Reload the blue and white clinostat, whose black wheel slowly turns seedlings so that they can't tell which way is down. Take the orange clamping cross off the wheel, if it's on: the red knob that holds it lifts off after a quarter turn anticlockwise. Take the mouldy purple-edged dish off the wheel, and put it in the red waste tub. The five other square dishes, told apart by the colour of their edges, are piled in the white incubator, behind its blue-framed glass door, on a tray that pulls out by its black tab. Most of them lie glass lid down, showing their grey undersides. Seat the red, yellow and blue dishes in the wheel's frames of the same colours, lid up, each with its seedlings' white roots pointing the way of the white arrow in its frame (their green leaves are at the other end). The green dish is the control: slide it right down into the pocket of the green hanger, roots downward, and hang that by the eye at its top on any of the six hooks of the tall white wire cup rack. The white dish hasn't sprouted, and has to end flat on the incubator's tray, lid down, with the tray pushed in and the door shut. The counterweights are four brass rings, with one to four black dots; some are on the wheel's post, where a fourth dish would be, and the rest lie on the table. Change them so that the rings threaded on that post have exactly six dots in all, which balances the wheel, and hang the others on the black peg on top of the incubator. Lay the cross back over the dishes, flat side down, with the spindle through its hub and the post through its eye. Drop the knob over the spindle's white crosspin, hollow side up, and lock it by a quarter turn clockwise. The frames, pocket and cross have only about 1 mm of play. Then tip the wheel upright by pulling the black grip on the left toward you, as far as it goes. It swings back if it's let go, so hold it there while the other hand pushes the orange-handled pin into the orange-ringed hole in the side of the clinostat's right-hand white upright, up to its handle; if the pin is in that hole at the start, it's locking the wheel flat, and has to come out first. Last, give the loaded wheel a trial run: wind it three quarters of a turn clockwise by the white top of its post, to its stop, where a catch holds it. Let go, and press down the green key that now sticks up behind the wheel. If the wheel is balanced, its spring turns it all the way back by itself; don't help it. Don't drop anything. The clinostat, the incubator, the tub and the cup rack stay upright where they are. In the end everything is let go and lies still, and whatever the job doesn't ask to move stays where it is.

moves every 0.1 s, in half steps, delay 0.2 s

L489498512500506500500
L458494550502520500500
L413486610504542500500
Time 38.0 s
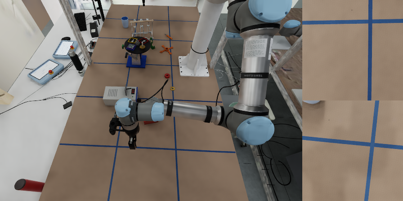C556 R477714725504600498494502600087 L476709326508599492506508600088

L364476686508568500500
L381478667508560500500
L356472734510578500500
L392478685508560500500
L373470764512582499500
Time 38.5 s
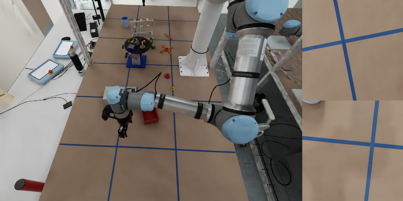C556 R477714725504600498494502600087 L461706346506600493531505595088

L405476710510564500500
L393464801514590501500
L422470740512570501500
L422456832516594501500
L445464763512574501500
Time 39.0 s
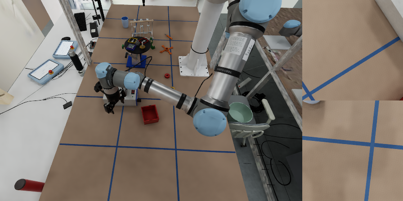C556 R477714725504600498494502600087 L444702382504600497565500576088

L464472698510556500500
L474458775514574501500
L485466717510558500500
L498444822516586501500
L505454758514568501500
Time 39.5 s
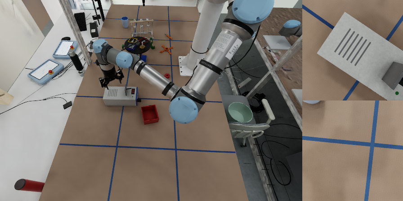C556 R477714725504600498494502600087 L437696420503600502588497547088

L530432835520590503500
L529446759516568501500
L557426812520584503500
L550442736514564503500
L574426771518574503500
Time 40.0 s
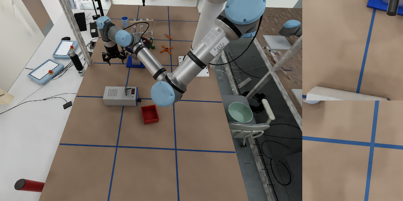C556 R477714725504600498494502600087 L439688464504600509600495508088

L561442704514556503500
L575432721516560503500
L581430709516558503500
L574438677514550501500
L555454628510536502500
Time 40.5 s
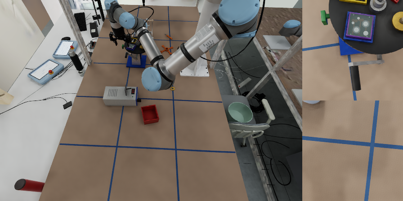C556 R477714725504600498494502600087 L449678499506599516597498474088

L535470579506522502500
L520484543504512500500
L511492522502506500500
L507496512
L504498506
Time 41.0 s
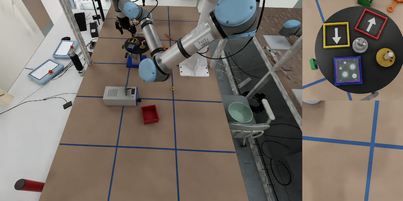C556 R477714725504600498494502600087 L455673514508598519592500460088

L502498504
hold
hold
hold
hold
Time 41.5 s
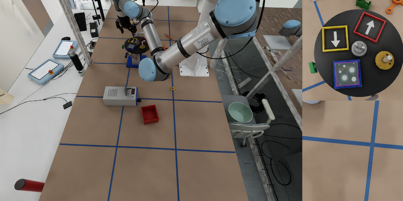C556 R477714725504600498494502600087 L456672515509598519591500460088

L500502498
L502504500498494500500
L508508502498488498500
L514514503496478496500
L520518507494470496500
L526522509492462494500
L532528511490454494500
L539530512488446495500
L543534514486440493500
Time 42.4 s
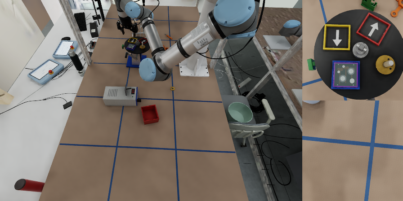C556 R477714725504600498494502600087 L458675516508598517596497473088

L547536514486434493500
L551536516484430493500
L553538516484426495500
L555538516484424495500
L557536516486422497500
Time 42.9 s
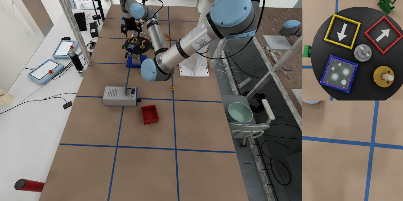C556 R477714725504600498494502600087 L465680519507599512599492506088

L559536516486420499500
L559536516486420499500
L559534514486420501500
L557532514488420501500
L557530512488422501500
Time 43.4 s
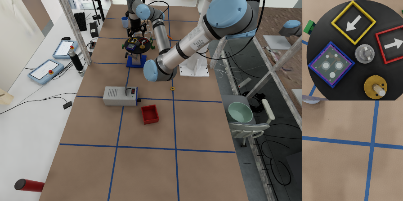C556 R477714725504600498494502600087 L474685522505600507588493546088

L553528512490426502500
L550526510490430502500
L546522510492436502500
L542520508494442502500
L536516506494450502500
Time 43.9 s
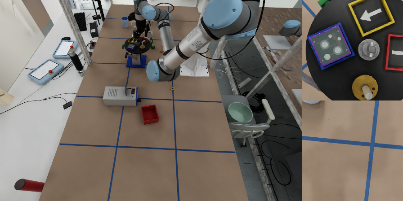C556 R477714725504600498494502600087 L482689524502600503564497577088

L530514505496458502500
L524512503496466502500
L518508501498476502500
L512506499498484502500
L506504500498492502500
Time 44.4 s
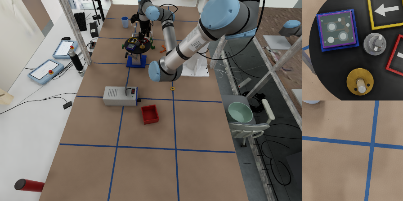C556 R477714725504600498494502600087 L487691525501600500544499590088

L504502498
hold
hold
hold
hold
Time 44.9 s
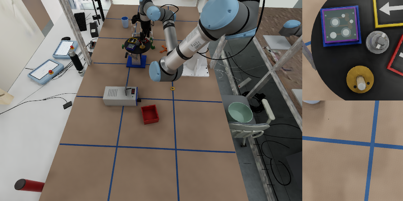C556 R477714725504600498494502600087 L488692525500600500541500591088

hold
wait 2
L492504504500500500466
L484508509500500500466
L477512513500500500466
L471512517
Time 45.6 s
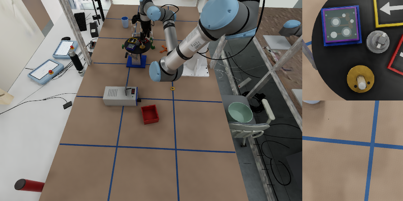C556 R477714725504600498494502600087 L487692525500600499541501591087

L467512519502500500481
L465512520
L465512520
L465512518
L473518515
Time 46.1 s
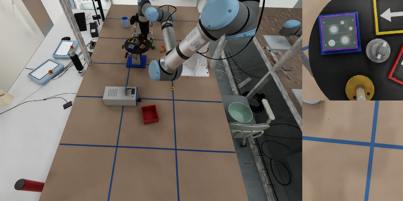C556 R477714725504600498494502600087 L483695527500600500541500591053

L480522511
L486526507
L492526504
L494526502
L498526500
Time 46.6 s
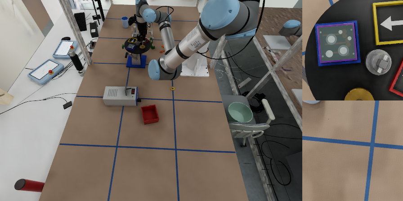C556 R477714725504600498494502600087 L480698529500600500541500591053

L498526500
L500524500
L500524500
L500522500
L500520502
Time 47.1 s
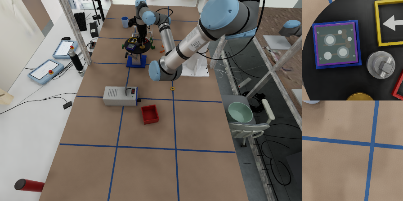C556 R477714725504600498494502600087 L480701529500600500541500591053

L498518502
L498516502
L498514500
L500512500
L500512500
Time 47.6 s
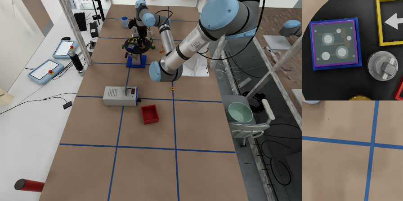C556 R477714725504600498494502600087 L480704529500600500541500591053

L500512500
L500510500
L500508500
L498508500
L498508502
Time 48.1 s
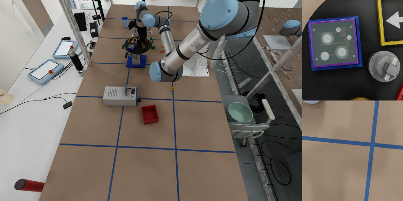C556 R477714725504600498494502600087 L480705529500600500541500591053

L498510502
L500510502
L500508500
L500506500
L500506500
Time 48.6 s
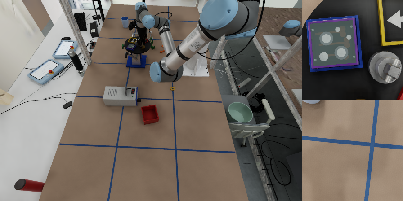C556 R477714725504600498494502600087 L480707529500600500541500591053

L500506500
L500506500
L500504500
hold
L498502500500500500460
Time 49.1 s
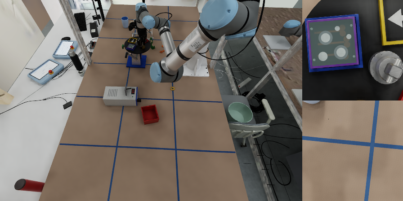C556 R477714725504600498494502600087 L480708529500600500541500591053

L498502500500500500460
L498500500500500500460
hold
L500500500500500500460
L500500500500500500460
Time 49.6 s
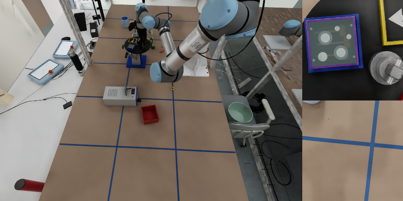C556 R477714725504600498494502600087 L480708529500600500541500591045

L500500500500500500460
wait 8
L500496500
L500494500
L500490500
L500488500
L500476500
L500464502
L498458500
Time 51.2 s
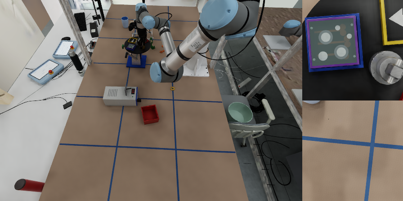C556 R477714725504600498494502600087 L480708529500600500541500591045

L498454500
L498450500
L498452500
L498450502
L500448502
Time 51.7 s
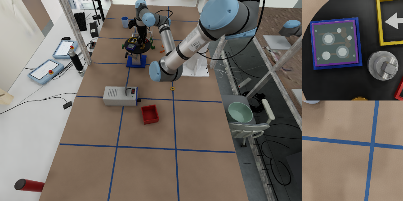C556 R477714725504600498494502600087 L480702529500600500541500591045

L500450502
L500460502
L498472500
L498480500
L498486500
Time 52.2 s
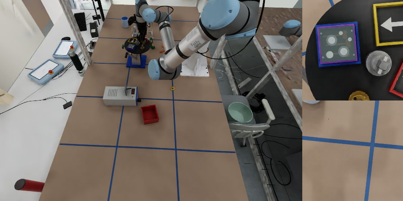C556 R477714725504600498494502600087 L480696529500600500541500591045

L498490502
L498492502
L498492502
L498494502
L500496500
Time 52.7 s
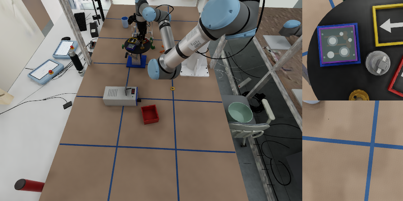C556 R477714725504600498494502600087 L480695529500600500541500591045

hold
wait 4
L489488484502496510490
L468450451513488531490
L450404418526480553490
L448386408531478559490
